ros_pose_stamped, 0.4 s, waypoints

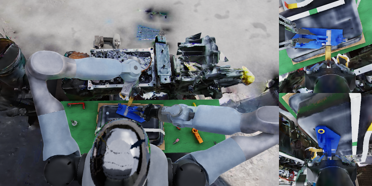R 321 -7 628, 23 73 -64, -95 31 0, 12. L 414 16 610, -1 -1 -100, 27 96 -1, 11. Camera -28 -38 1726, 38 1 -92, 6 -100 1
right_pose: {position: {x: 0.3209, y: -0.0066, z: 0.6277}, orientation: {x: -0.534, y: 0.732, z: 0.248, w: 0.341}}
right_gripper: {position: 0.0121}
left_pose: {position: {x: 0.4137, y: 0.0158, z: 0.6099}, orientation: {x: -0.134, y: -0.991, z: 0.004, w: 0.005}}
left_gripper: {position: 0.0108}

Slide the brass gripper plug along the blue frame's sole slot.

right_pose: {position: {x: 0.3210, y: -0.0067, z: 0.6277}, orientation: {x: -0.534, y: 0.732, z: 0.249, w: 0.341}}
right_gripper: {position: 0.0000}
left_pose: {position: {x: 0.4123, y: 0.0137, z: 0.6089}, orientation: {x: -0.137, y: -0.991, z: 0.005, w: 0.006}}
left_gripper: {position: 0.0000}
